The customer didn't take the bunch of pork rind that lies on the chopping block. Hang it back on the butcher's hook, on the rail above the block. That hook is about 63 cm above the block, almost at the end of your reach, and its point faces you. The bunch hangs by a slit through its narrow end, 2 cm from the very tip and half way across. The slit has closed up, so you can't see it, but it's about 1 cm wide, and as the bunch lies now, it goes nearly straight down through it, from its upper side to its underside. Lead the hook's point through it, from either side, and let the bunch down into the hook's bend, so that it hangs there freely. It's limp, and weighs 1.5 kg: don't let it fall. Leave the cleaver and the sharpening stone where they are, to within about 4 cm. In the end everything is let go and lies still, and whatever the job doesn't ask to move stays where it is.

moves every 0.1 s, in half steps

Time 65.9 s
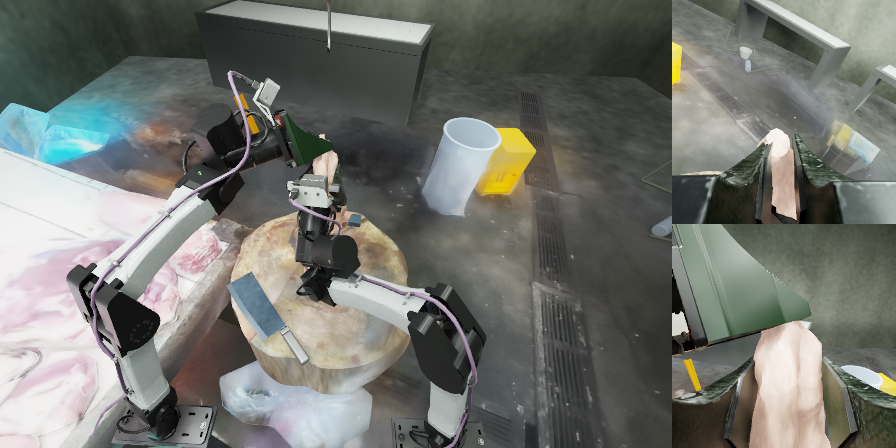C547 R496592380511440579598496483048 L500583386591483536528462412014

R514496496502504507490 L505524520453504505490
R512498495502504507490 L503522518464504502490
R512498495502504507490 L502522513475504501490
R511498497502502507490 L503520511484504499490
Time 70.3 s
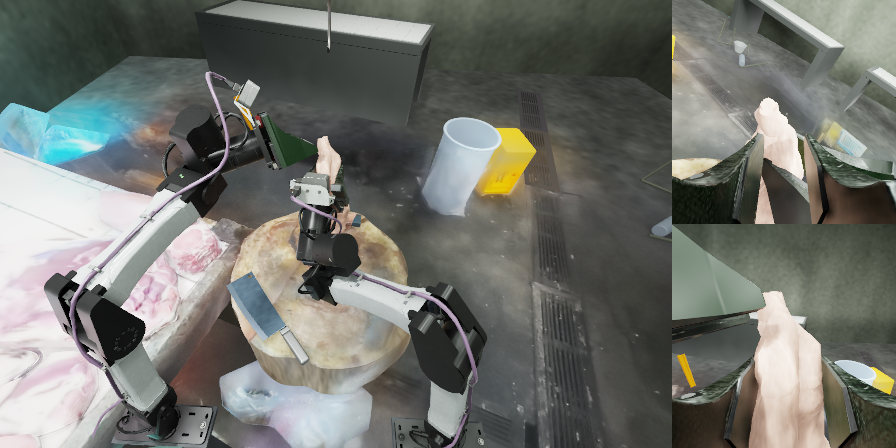C547 R497594381513442581598495480048 L491584384592483536526458413033

R507486490508498507490 L474482469513500498500
R507484490508498509490 L479482473511500499500
R507484490510498509490 L482486476509502498500
R508482488510498509490 L485488481
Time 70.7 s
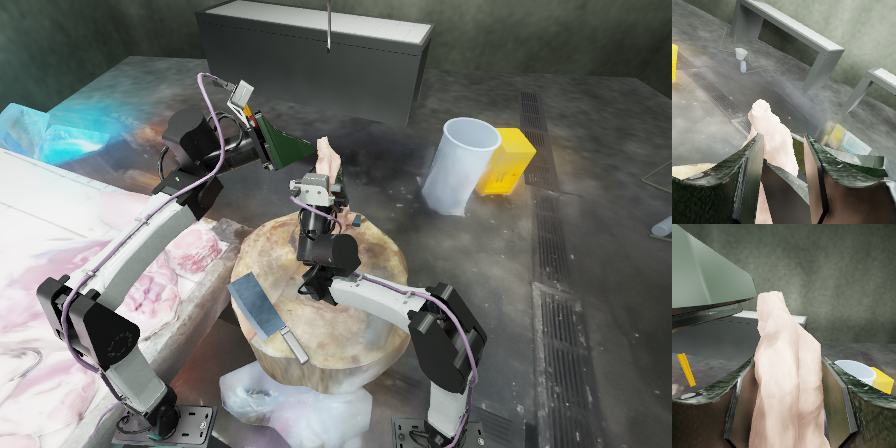C547 R497594381513443581598495480048 L490582382591479535526462411033

R507482490510500509490 L486494483
R509484490510500509490 L488494484
R509482490510500509490 L488496484
R509482490510500509490 L490494485
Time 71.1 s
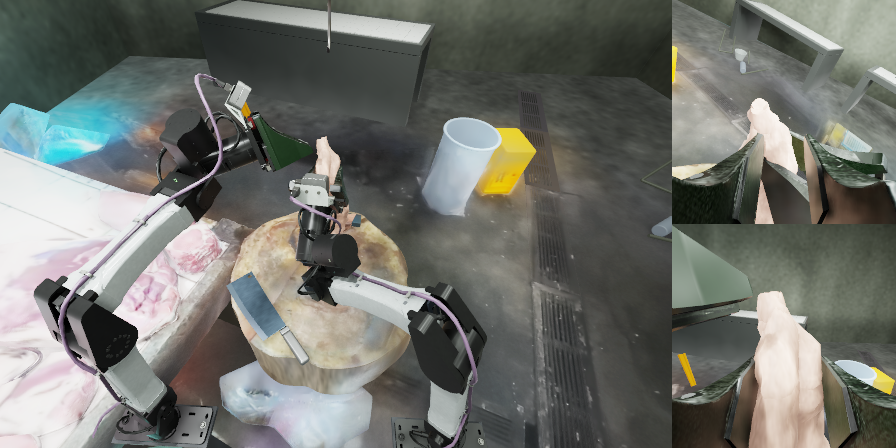C547 R497594381513443581598495480048 L489582381592479535525463411033

R509482490510500509490 L493494488
R509482490510500509490 L498496493
R509482490510500509490
R509482490510500509490 L501508504
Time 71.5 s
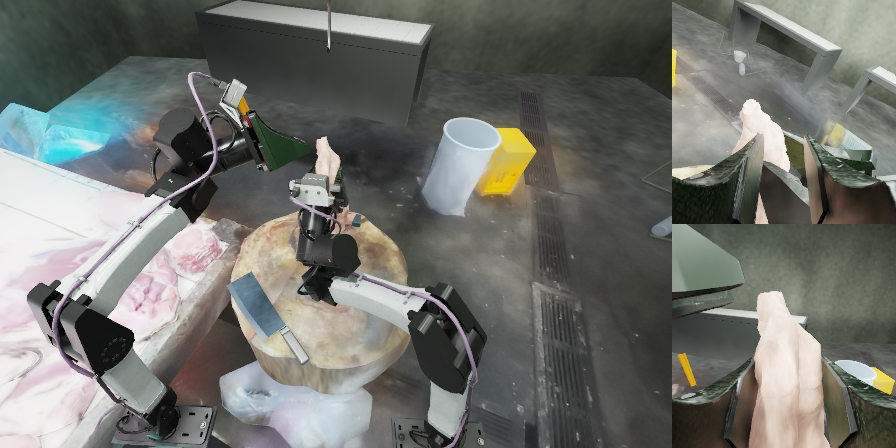C547 R497594381513443581598495480048 L488581379592478534525464410033

R509482490510500509490 L501508504
R509482490510500509490 L501506504
R511482491510500509490 L501502502
R511482491510500509490
R511482491510500509490
R511482491510500509490
R511482491510500509490
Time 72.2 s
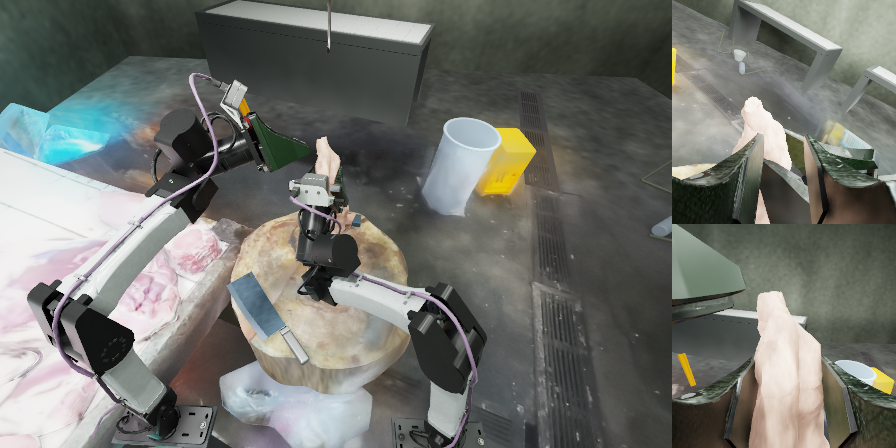C547 R497594381513443581598495480048 L488581379592479534525464410033

R511484491510500509490
R511484491510500509490
R509486490508498509490
R509486490508498509490
R512486489510498509490
R512486489510498509490
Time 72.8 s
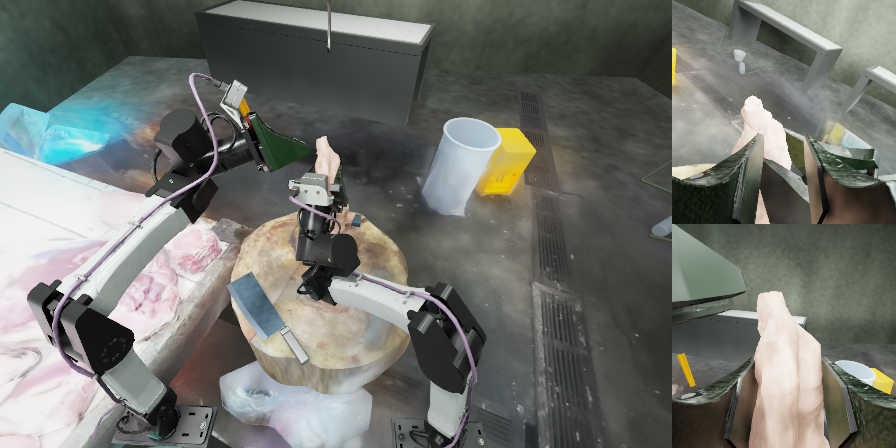C547 R497594381513442581598494480048 L488581379592479534525464410033

R512486489510498509490 L476496503504498495467
R512486489510498509490 L453492505509498490467
R512478489510498509490 L427480508518498480484
R512470489510498509490 L416458500527500471500
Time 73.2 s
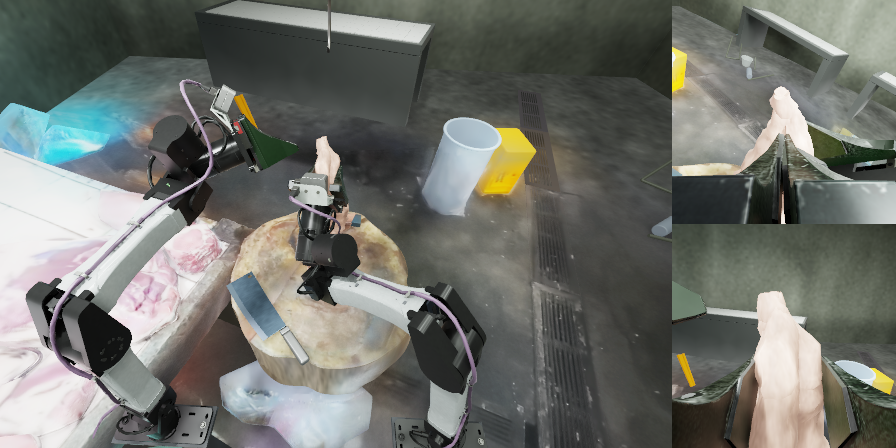C547 R497594381513442581598494480048 L480584384589475537528465410000

R512470489510498509490 L442446483526504474500
R511450491510500509490 L452432480531506472500
R512430493510500507490 L455428483534508470500
R513406500510500507490 L453436503532504468500
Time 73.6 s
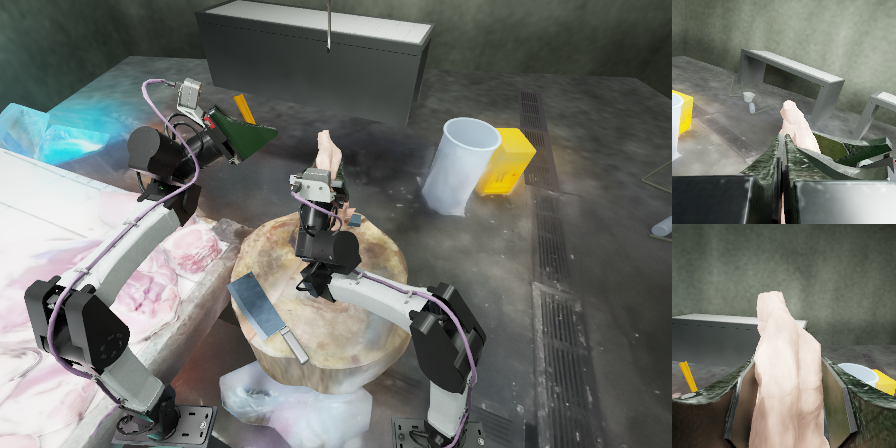C547 R498588380516440578598500480048 L471574384584457532524477406000

R510400509506502500490 L458454523529504467500
R502426515500500494490 L476470526518504474500
R496438528496500486490 L479462523519504472500
R491448543493502481490 L477446516521502471500
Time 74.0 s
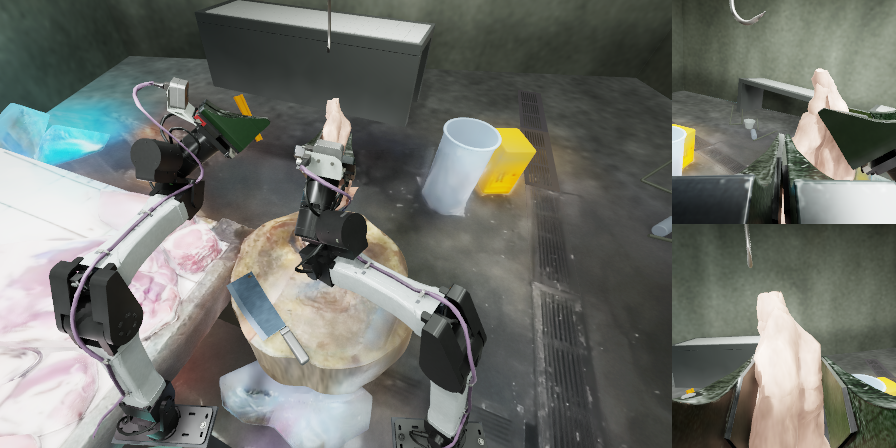C547 R501573378521436574598509480048 L468572388581447526521485404000

R485458545490500478490 L477448516519500472500
R481458549492500479490 L479460523514498473500
R476464547490498478490 L481470528510498474500
R471470550490496478490 L485472531507500475500
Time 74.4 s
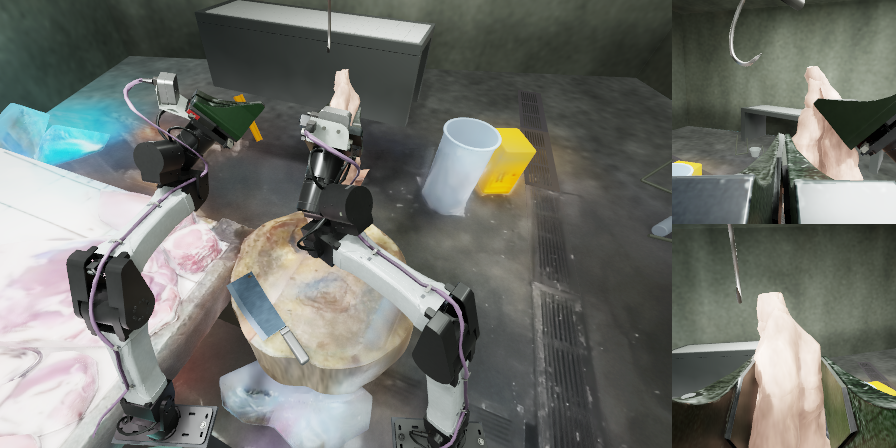C547 R504561382525435572596511476048 L466564390574435517521497402000

R464490546488494476490 L486482527500500479500
R462498545488494476490 L489488522497500482500
R462504545488494478490 L490490520496500484500
R462502545488492478490 L491492522496502486500
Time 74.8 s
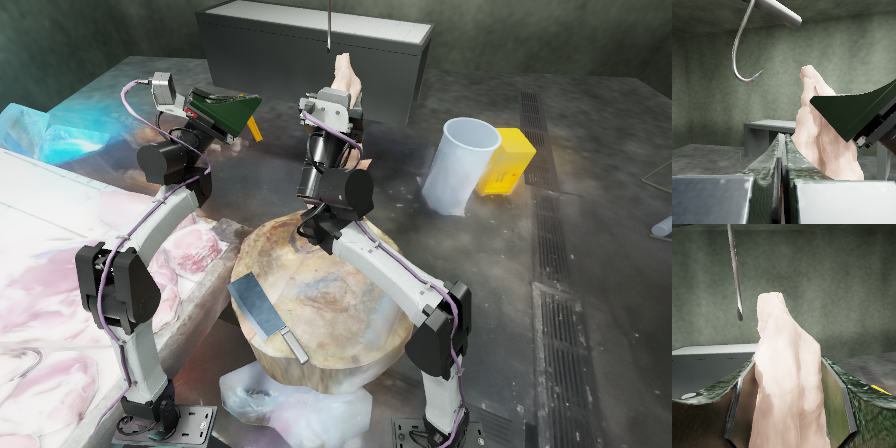C547 R504556384525434571596509475048 L465562390571431515521501402000

R465502542489492480490 L495496526495502488500
R470502537491492481490 L494500527493502489500
R471500533492494483490 L495502526491502489500
R472500531492494483490 L495504524488502490500
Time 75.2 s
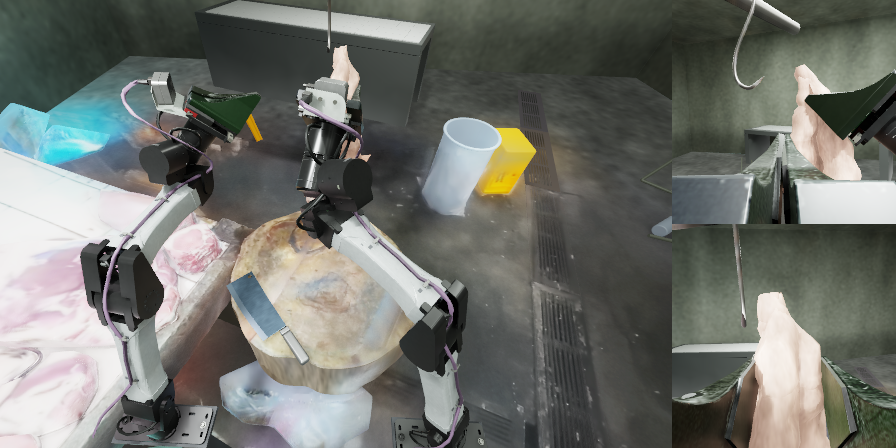C547 R503553386523434572597507475048 L464561390569429512521504402000

R473500534492494483490 L497504524488502492500
R474502532491494483490 L497506524488502492500
R474508530491494483490 L497506524488502492500
R475514528490494485490 L498506522489502495500
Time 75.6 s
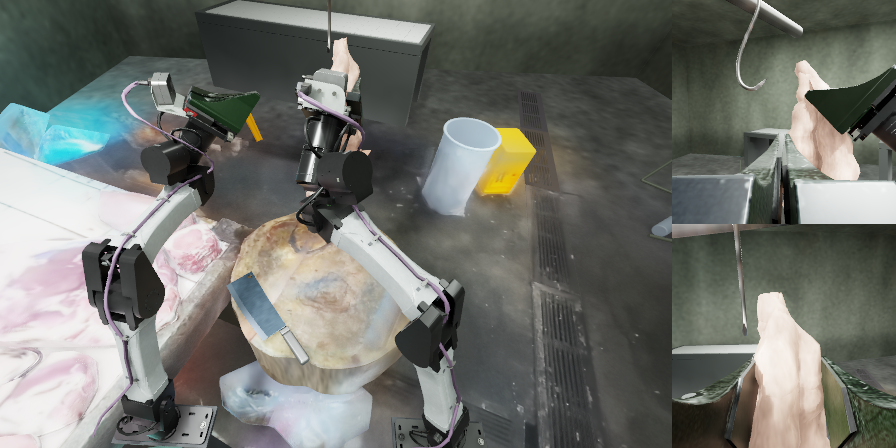C547 R503551387523434572597507475047 L464561391567427513521502402000

R473518528490494485490 L499504516490502497500
R473518528490494485490 L502502509494500498500
R476516526491494487490 L501500504
R476516524493494488490 L501500504
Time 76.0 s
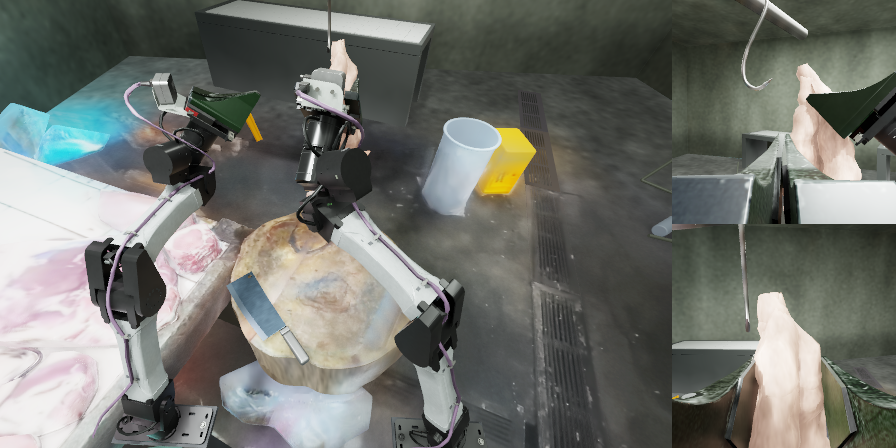C547 R503552388522435573597505475047 L463561393566426515521499402000

R480512517495494488490 L503502503
R483506509497496491490
R487498502500496492490
R492494498504496495490
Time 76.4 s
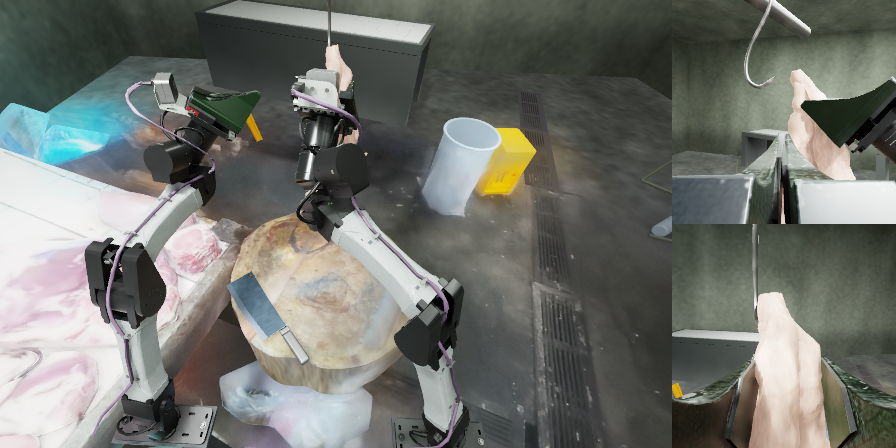C547 R500555391518438576597499477047 L463562394566427516521497402000

R495490494505498497490
R498490493506498500490 L501498496
R500490494 L501498496
R500490494
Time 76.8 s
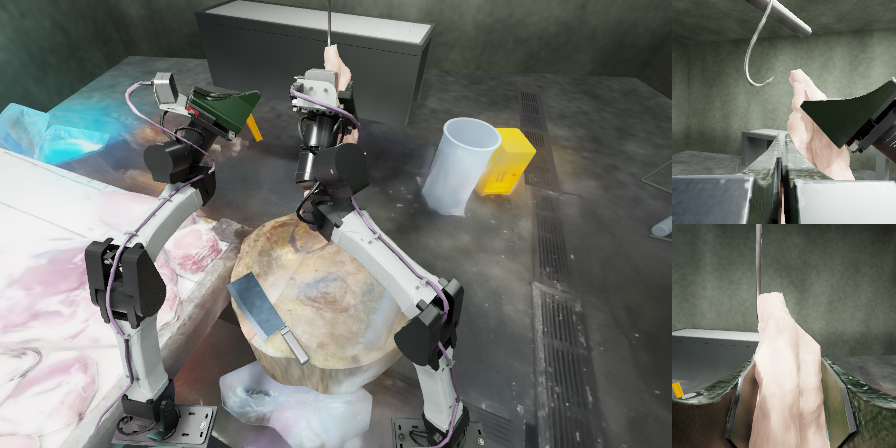C547 R500555391517438576597499477047 L463562394566427516521497402000

R500490494
R500490494
R500492494
R500492494
R499486498506498500490
R495484503507496498490
R490480514507496496490
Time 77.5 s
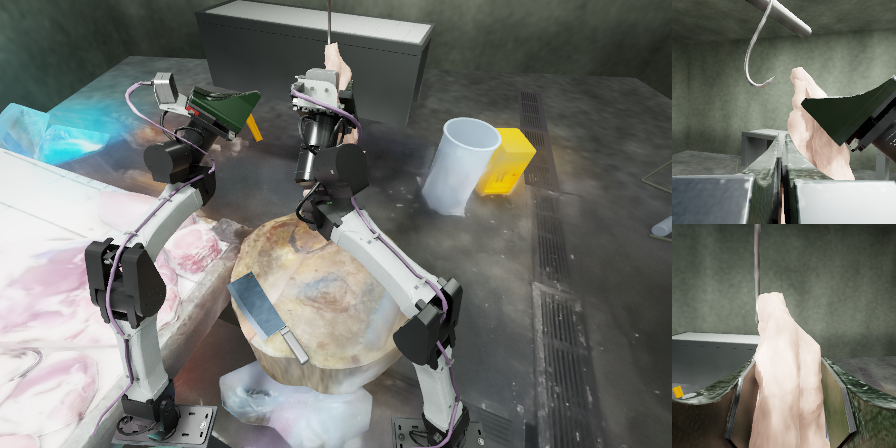C547 R500554391518436575597501477047 L463562394566427516521497402000

R489474522510494495490
R489478524508494494490
R489486524504492493490
R484492525500492492490
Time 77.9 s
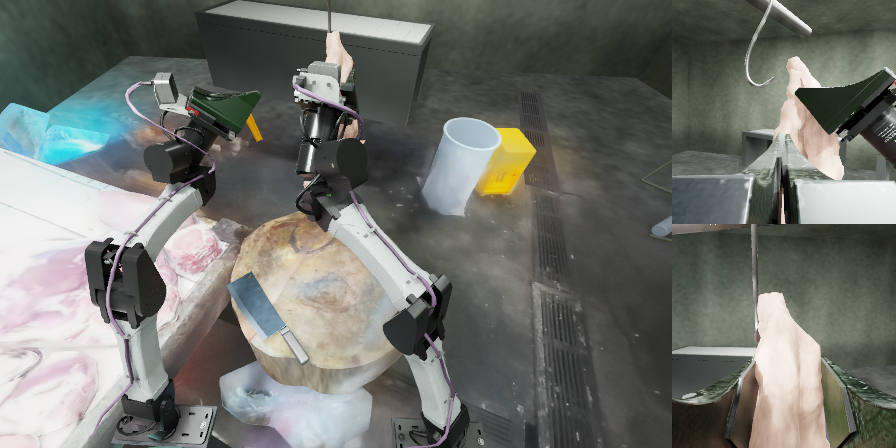C547 R501550393519432571597503478047 L463562394566427516521497402000

R483498522498492491490
R481500522497492491490
R481504522496492493490
R485502516495494494490
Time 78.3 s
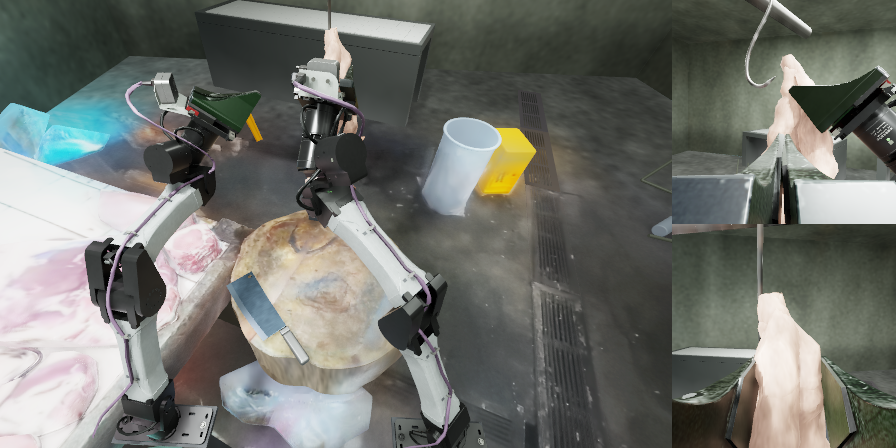C547 R500550396517431571598502479047 L463562394566427516521497402000

R488502513497494495490
R489502509495494494490
R492502506497496495490
R494502507497496495490
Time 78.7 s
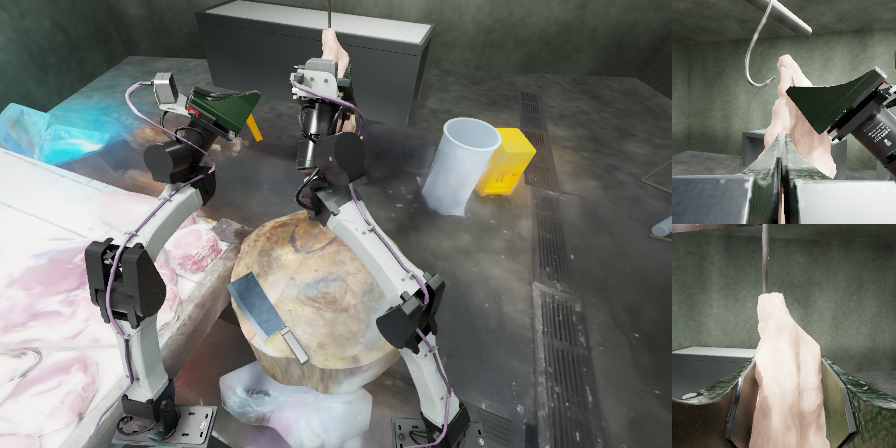C547 R499550396515431571598501480047 L463562394566427516521497402000

R494500505
R494500505
R495500503
hold
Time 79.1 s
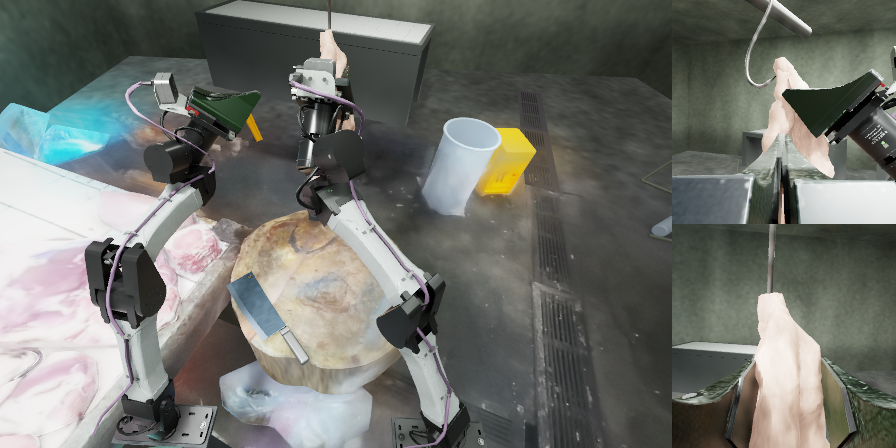C547 R498551398513432573598499481047 L463562394566427516521497402000

R501494496
R504492493
R504492493
R506492493
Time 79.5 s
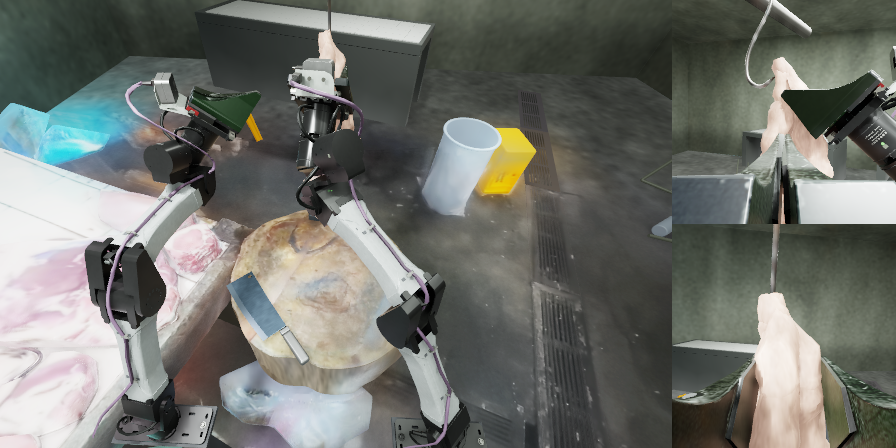C547 R498551398512433573598498481047 L464562394566427516521497402000

R506492493
R506492493
R508494494
R510494495
R511496497
R513496498
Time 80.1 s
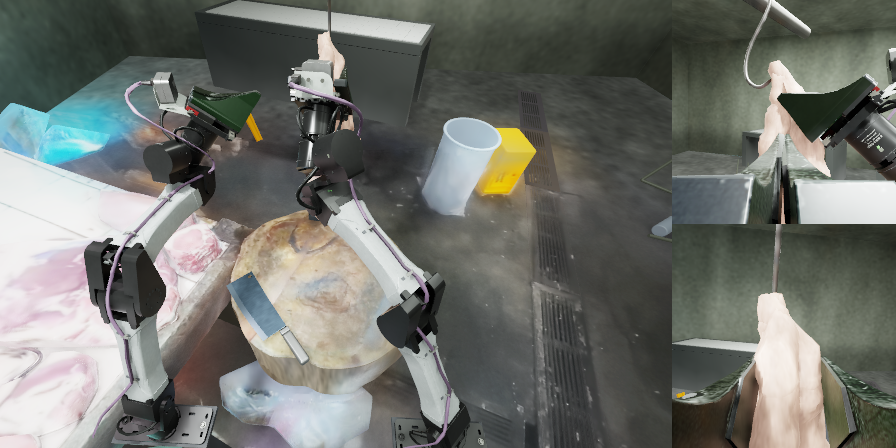C547 R497552399512433573598497481047 L463562394566427516521497402000

R515490492
R514484487505500506490
R513480483505500506490
R514478481505500506490
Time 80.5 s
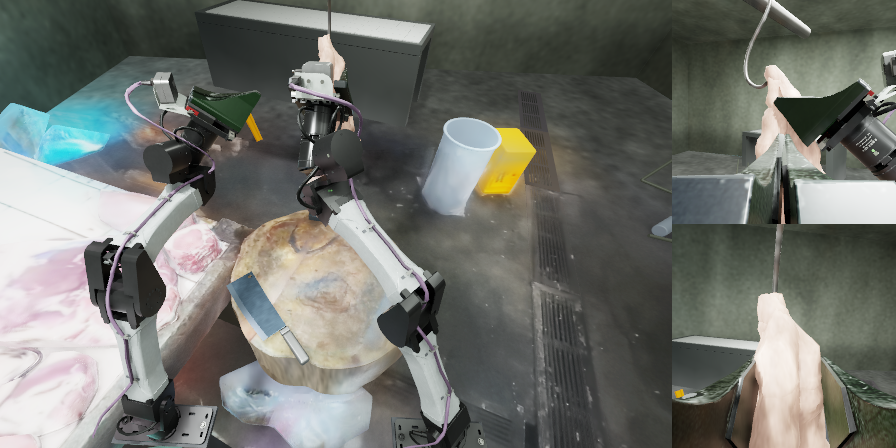C547 R497553400511433574598496481047 L463562394566427516521497402000

R514478481507500506490
R514480481505500506490
R514480481505500506490
R513480483505500506490
R511480483505500506490
R513480483505500506490
R513480483505500506490
R515482486505500506490
R512486489505500506490
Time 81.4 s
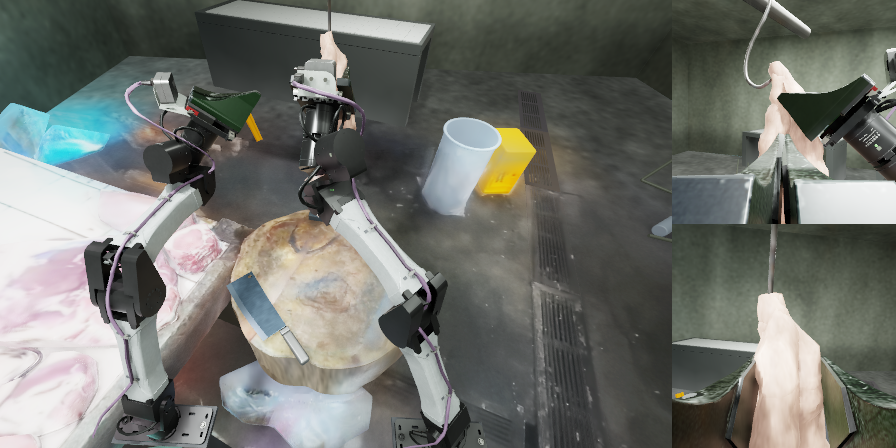C547 R499551399512433573598497481047 L463562394566427516521497402000

R506492493
hold
R496508505
R496508505
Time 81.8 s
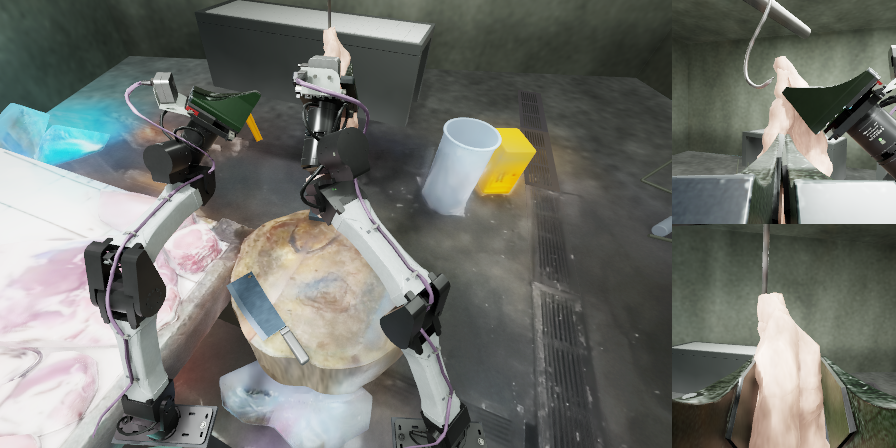C547 R500550398513432572598498481047 L463562394566427516521497402000

R496508505
R496508505
R498508506
R498508506
R496508505
R496506505
R497506503
R496508507
R493510508
R495512511
R492514512
R492514512
R490514512
R492514512
R492514512
R490514512
R490514512
R490512512
R493512510
R494508507
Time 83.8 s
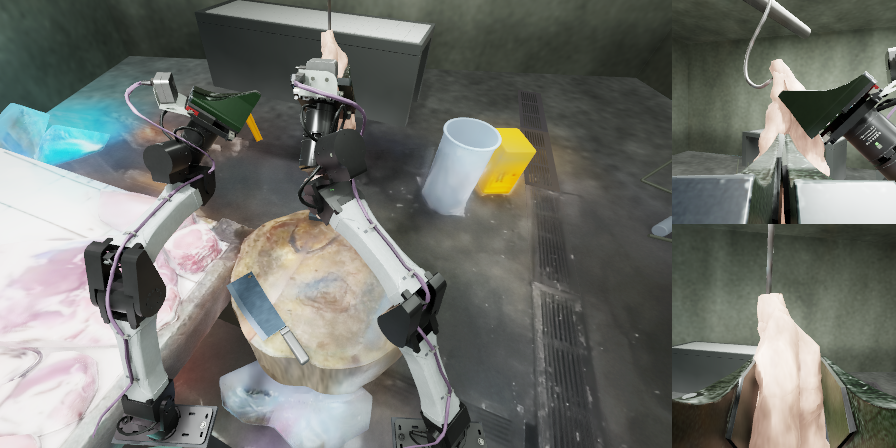C547 R498552399513432572598498481047 L463562394566427516521498402000

hold
R505496497
R508492494
R509490492
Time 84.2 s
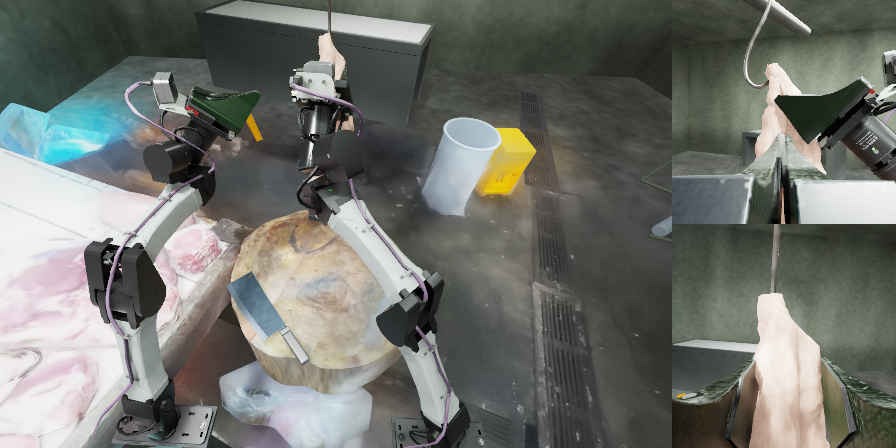C547 R498553400512433573598498481047 L463562394566427516521498402000

R507490492
R507490492
R507490492
R507490492
R509490492
R510492495
R512492495
R511494499
R512494503
R513496506
R512500510
R509504513
R504506514
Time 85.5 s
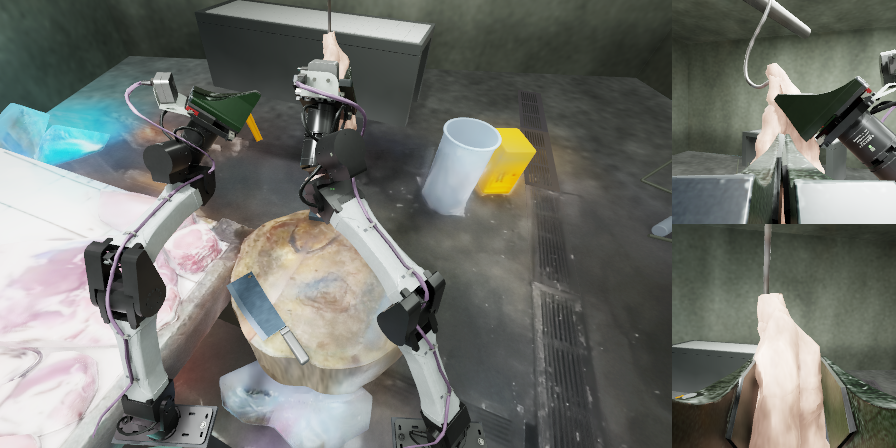C547 R500552401514433573598499481047 L463562394566427516521498402000

R500506513
R497506510
R495508511
R492512512
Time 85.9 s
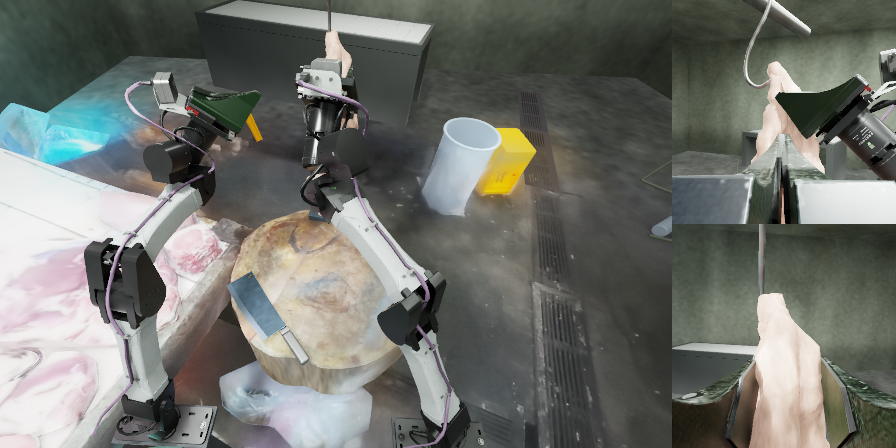C547 R500552400514432572598500480047 L463562394566427516521498402000

R492512512
R492510512
R493510510
R492506506
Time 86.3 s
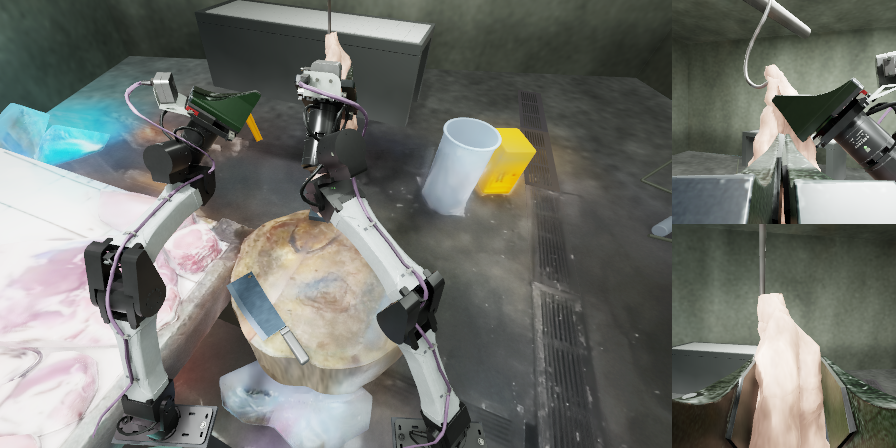C547 R500553402515432572598500480047 L463562394566427516521498402000

R493502502
R495502503
R493502502
R493502502
R493502502
R495502503
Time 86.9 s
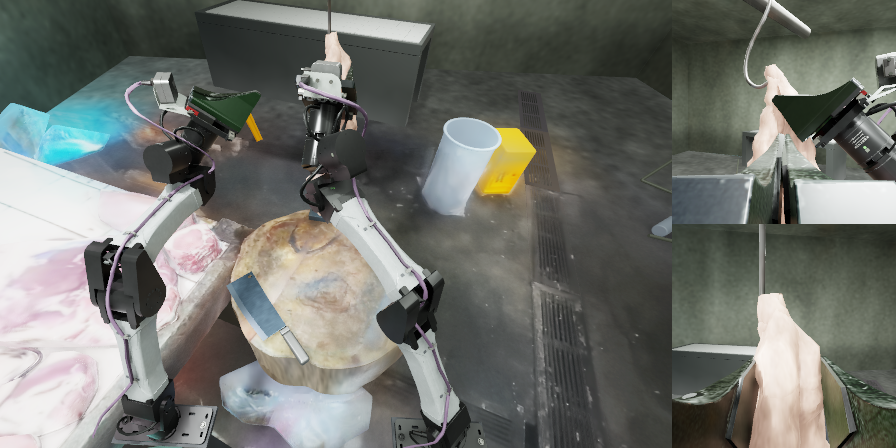C547 R500553402515432572598501481047 L463562394566427516521498402000

R495502503
R495502503
R495502503
R495502503
R491502502
R489502501
R487502502
R485504502
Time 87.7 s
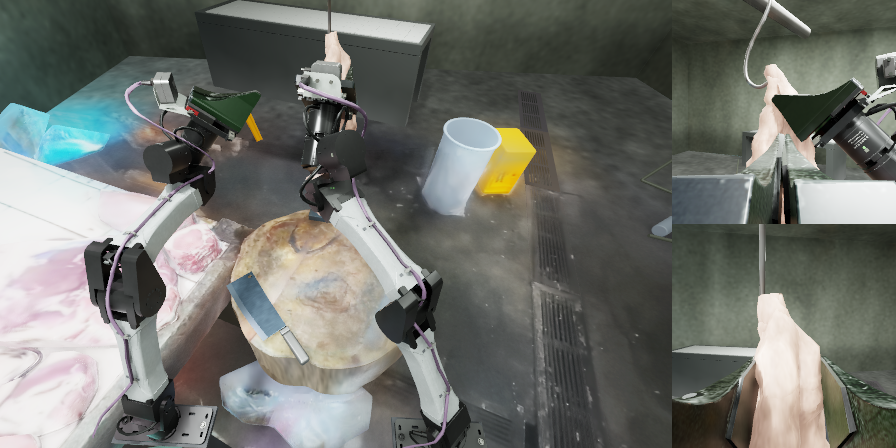C547 R500553402515432571598501481047 L463562394566427516521498402000

R485504502
R487506502495500494490
R489506503495500494490
R489506503495500494490
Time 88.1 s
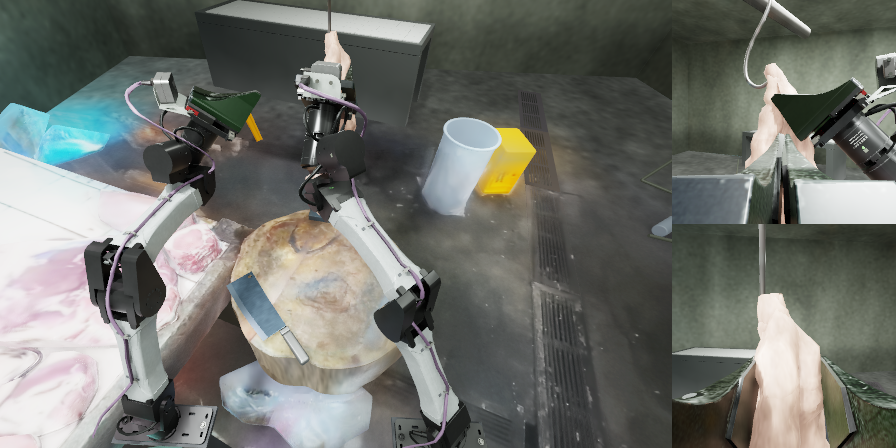C547 R500552402515431571598502481047 L463562394566427516521498402000

R489506503495500494490
R491506503495500494490
R493506504495500494490
R493506504495500494490
R493506504495500494490
R493506504495500494490
R493506504495500494490
R493506504495500494490
R493506504
R493506504
R493506504
R493506504
R493506504
R498500499
R502494492
R501490488
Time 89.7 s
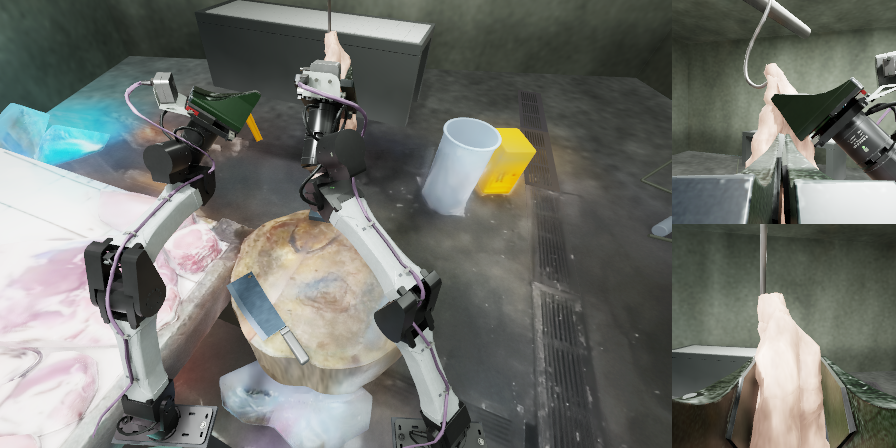C547 R500552402514432572598500480047 L464562394566427516521497402000

R503486484
R503486484
R503486484
R503488484
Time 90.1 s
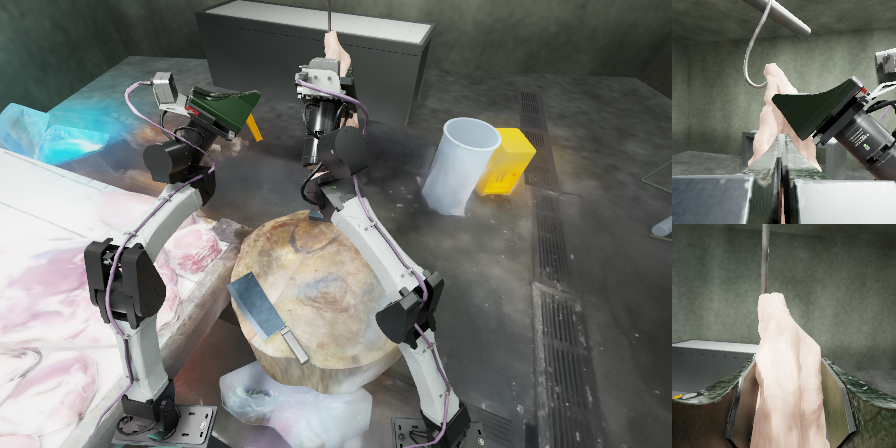C547 R500552402513433573598498480047 L464562394566427516521497402000

R503488484
R503488484
R503488484
R503488484
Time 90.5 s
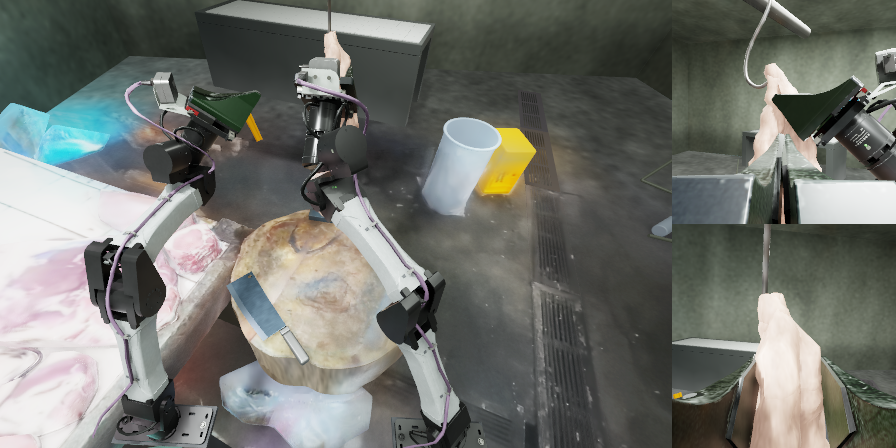C547 R500552402513433573598497480047 L464562394566427516521497402000

R505486485505500506490
R504486487505500506490
R517482486508502509490
R527476485511502512490
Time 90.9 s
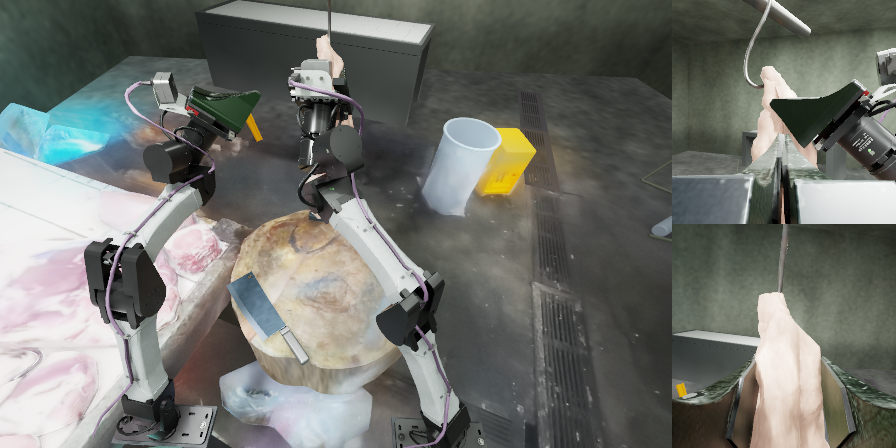C547 R497554402509435575598494482047 L464562394566427516521497402000

R525476485511502512490
R525476485511502512490
R525476485511502512490
R525476485511502512490
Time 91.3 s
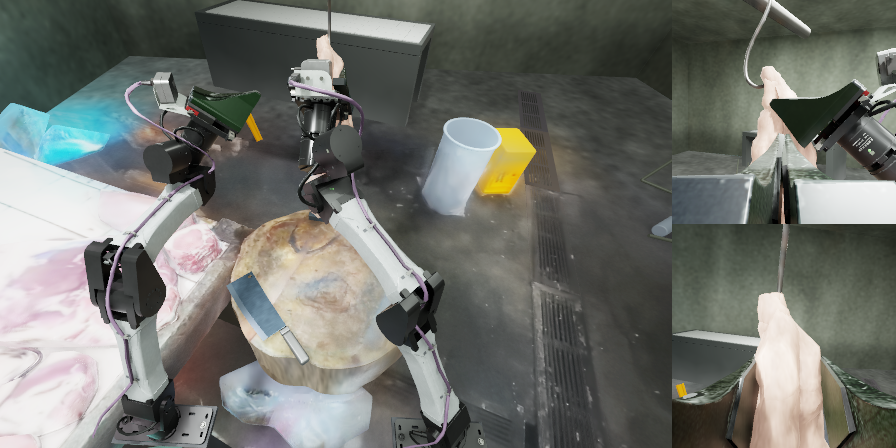C547 R497554402510435575598494482047 L464562394566427516521497402000

R523478484511502512490
R519478485509502511490
R517482486508502509490
R516484488508502509490
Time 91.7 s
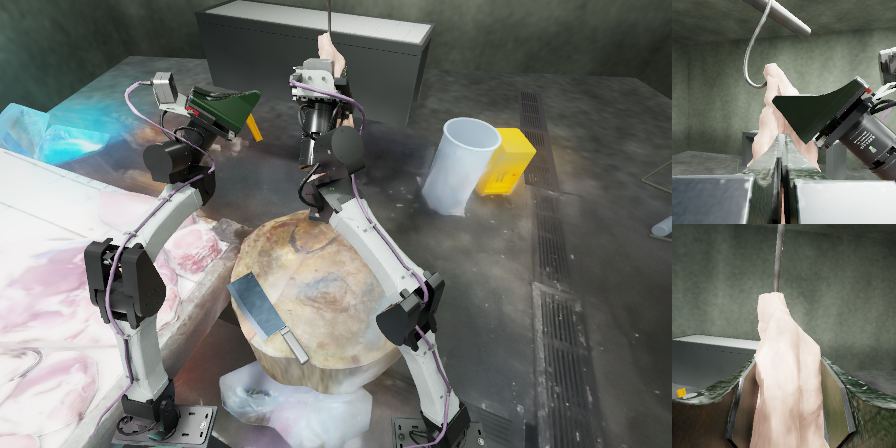C547 R498553401510434574598495482047 L464562394566427516521498402000

R514486489506502508490
R514486489506502508490
R512486489507500506490
R508494494505500506490
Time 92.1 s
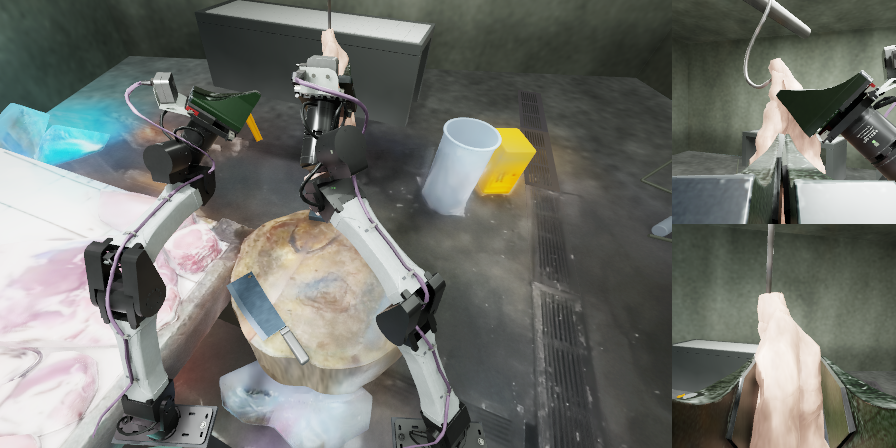C547 R499551400512433573598498482047 L464562394566427516521498402000

hold
hold
hold
hold
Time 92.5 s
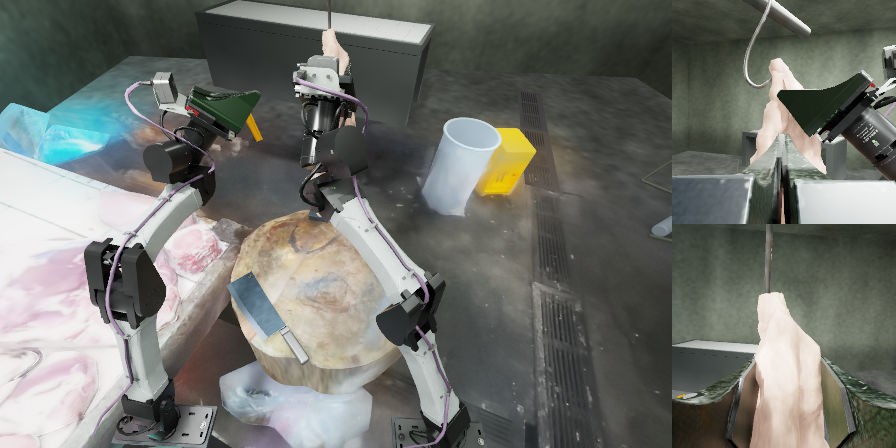C547 R499551400513433573598498481047 L464562394566427516521498402000

hold
hold
hold
R501496496
R504492493
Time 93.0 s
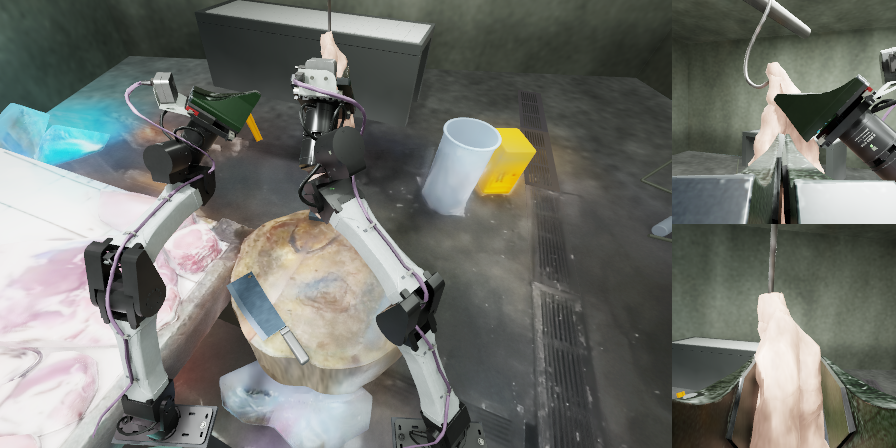C547 R498552400512433574598497481047 L464562394566427516521498402000

R507490492
R507490492
R507490492
R503494497
R502498499
R499502504
R496504507
R495506509
R495508511
R497508512
R496508513
R495510515
R497512518
R495516524
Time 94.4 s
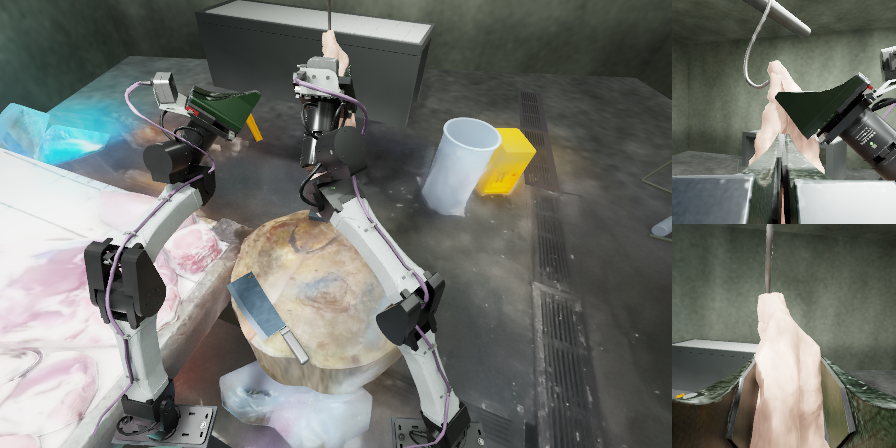C547 R499552400513433573598498481047 L464562394566427516521498402000

R492520527
R490520526
R487520523
R486520521
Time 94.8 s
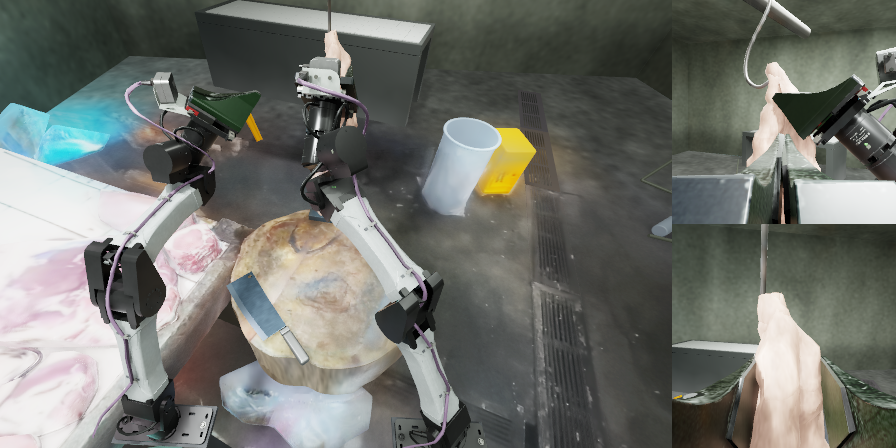C547 R500552402514433573598499480047 L464562394566427516521498402000

R484518518
R485516516
R487516517
R488514513
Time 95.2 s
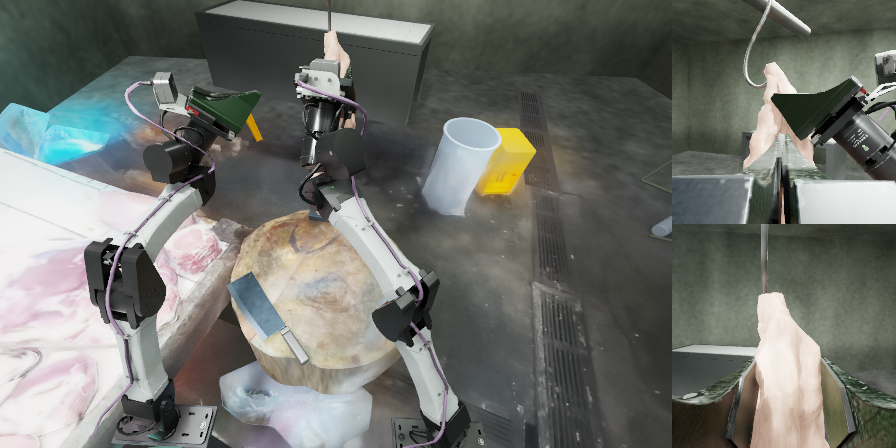C547 R500552402515432572598501481047 L464562394566427516521498402000

R488514513
R488514513497498495490
R490514512497500495490
R488514511496500493490
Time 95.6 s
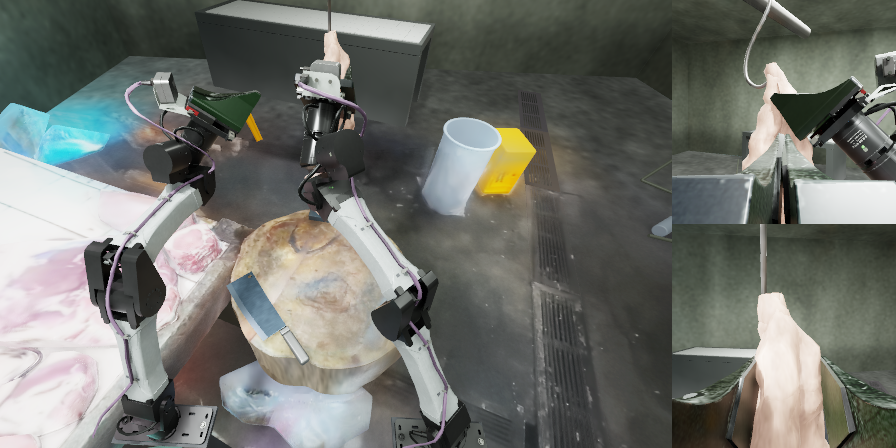C547 R500552402515431571598502481047 L464562394566427516521498402000

R490512512496500493490
R490512512496500493490
R490512512495500494490
R490512512495500494490
R490512512495500494490
R490512512495500494490
R491512510495500494490
R491512510495500494490
R491512510495500494490
R491512510495500494490
R491512510495500494490
R491512510495500494490
R491512510495500494490
R491510510495500494490
R496504501497500495490
R501494490
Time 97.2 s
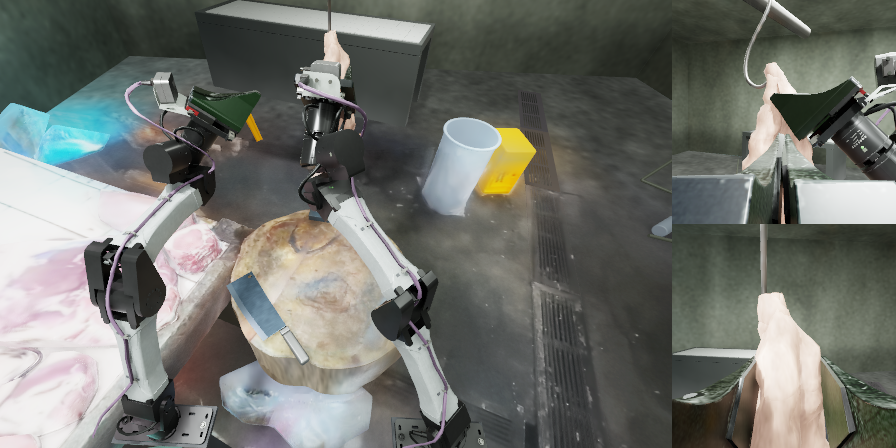C547 R500552402515431570598503481046 L464562394566427516521498402000

R506486481499500498490
R508476473498500499490
R512470468
R513466464
